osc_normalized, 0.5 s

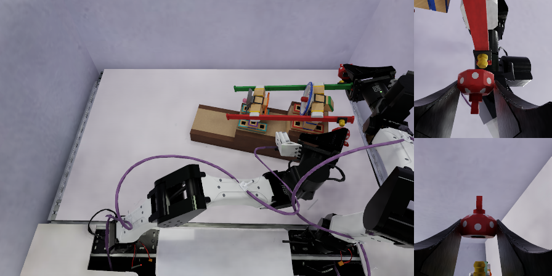R 445 -382 284, 100 3 -9, -8 -25 -97, 42. L 227 -303 271, 87 -48 4, 6 19 98, 42. Camera -110 32 836, 51 2 -86, 1 -100 -2

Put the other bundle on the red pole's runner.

[0.000, 0.001, -0.005, -0.002, -0.005, 0.006, 1.00, -0.003, 0.001, 0.002, 0.000, 0.000, 0.000, 1.00]
